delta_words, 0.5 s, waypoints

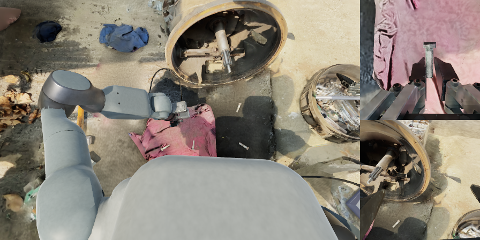R 502 651 306, -28 57 77, 94 -1 34, 101. L -7 1156 261, 24 97 3, 15 -1 -99, 12. Camera 1187, 0 97 22, 100 0 0

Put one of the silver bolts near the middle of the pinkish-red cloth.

L down 16 near 1 tipaway 0 close 12
